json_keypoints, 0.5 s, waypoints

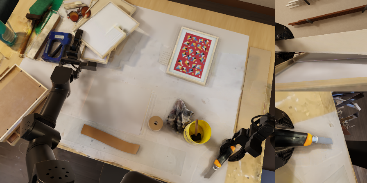R 284 -339 26, -57 24 -79, 39 92 0, 40. L 673 521 74, 99 14 -8, -10 14 -99, 17. Camera 167 52 1007, 29 9 -95, 29 -96 0
{"right": {"points": [352.6, -368.3, 120.6, 272.9, -366.9, 26.1, 295.9, -311.9, 26.3]}, "left": {"points": [554.8, 503.9, 84.4, 671.3, 523.6, 56.4, 675.0, 518.7, 92.3]}}

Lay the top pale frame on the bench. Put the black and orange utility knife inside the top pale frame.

{"right": {"points": [352.6, -368.2, 120.7, 280.5, -348.7, 26.3, 288.2, -330.2, 26.3]}, "left": {"points": [551.4, 504.6, 93.9, 669.9, 521.8, 81.3, 670.7, 519.7, 101.2]}}
